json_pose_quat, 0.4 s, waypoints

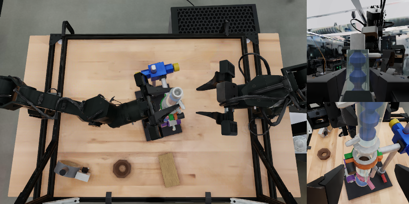R -37 -126 397, 5 78 -63, 100 -3 4, 58. L -33 -55 418, 24 -92 32, -96 -26 -3, 36. Camera -160 -3 949, 21 1 -98, 0 -100 -1
{"right": {"position": [-0.037, -0.126, 0.397], "rotation": [0.288, -0.642, -0.634, -0.320], "gripper": 0.058}, "left": {"position": [-0.033, -0.055, 0.418], "rotation": [0.486, 0.453, -0.365, 0.652], "gripper": 0.036}}

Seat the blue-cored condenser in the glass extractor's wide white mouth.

{"right": {"rotation": [0.289, -0.644, -0.630, -0.324]}, "left": {"position": [-0.034, -0.054, 0.408], "rotation": [0.489, 0.451, -0.363, 0.653], "gripper": 0.000}}
